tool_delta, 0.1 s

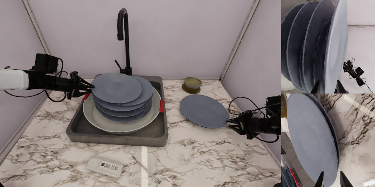R 413 503 398, -34 71 62, 33 71 -62, 23. L -218 390 497, 79 47 40, 44 -88 18, 24. Camera 563, 1 64 77, 100 -2 0

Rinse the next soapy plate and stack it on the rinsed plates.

R497507487498498498501 L502503503500499500501
